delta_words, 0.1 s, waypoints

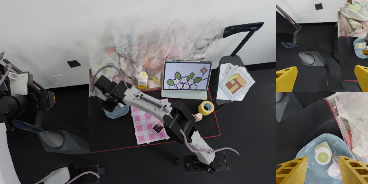R -160 803 287, -38 92 14, 34 0 94, 50. L -383 568 212, -7 88 47, 99 1 12, 94. Camera 882, -1 92 39, 100 1 0

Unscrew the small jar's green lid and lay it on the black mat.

R right 1 down 16 tipnear 1 tipright 1 open 1 L right 0 tipaway 0 open 1
